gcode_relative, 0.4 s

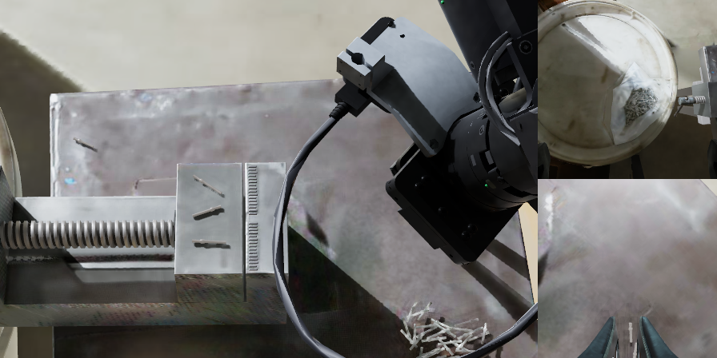R 353 -100 20, 27 31 -91, 76 -65 0, 15. L 273 348 310, 49 -2 -87, -2 -100 1, 98. Camera -2 -1 707, 47 -1 -88, 0 -100 1

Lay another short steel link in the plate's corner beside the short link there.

T1 G91 G1 X-1.2 Y1.4 Z-3.8 A0.0 B0.0 C0.0 S16.1
